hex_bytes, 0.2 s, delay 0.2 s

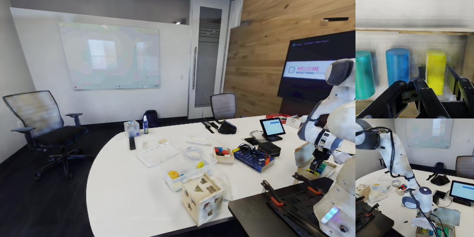R 897 633 758, -1 100 3, -87 0 -50, 35. Camera 671, 1 35 94, 100 -2 0

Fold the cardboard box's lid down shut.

8037F265D8008008009D2
